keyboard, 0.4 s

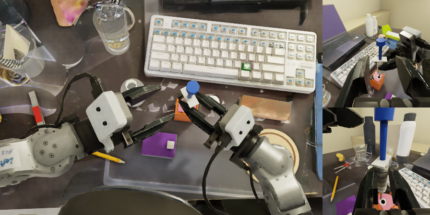R 47 583 151, -78 -3 62, 62 0 78, 18. L 0 512 126, 88 17 45, 45 1 -89, 41. Camera 729, 0 97 23, 100 0 0

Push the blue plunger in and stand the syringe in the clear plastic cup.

R> d3 f4 w3 x18 L> d15 r13 w8
